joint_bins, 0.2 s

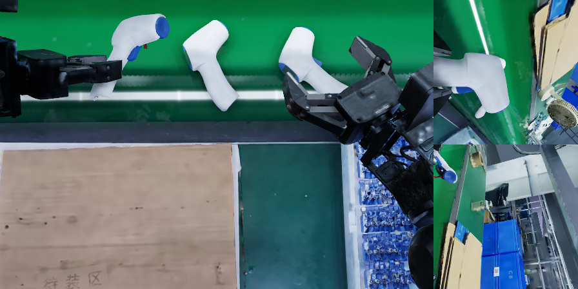R joints 10 -20 3 -123 -29 26 15, 488 -140 217, 83 55 -9, 53 -83 -18, 107. L joints -25 22 -9 -86 32 69 -41, 527 143 105, 35 -78 -51, -50 -62 60, 40. Camera 145 -5 841, 33 -2 -94, -1 -100 1

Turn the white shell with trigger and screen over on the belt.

125 127 133 136 122 114 138 255 129 121 139 130 141 141 124 52
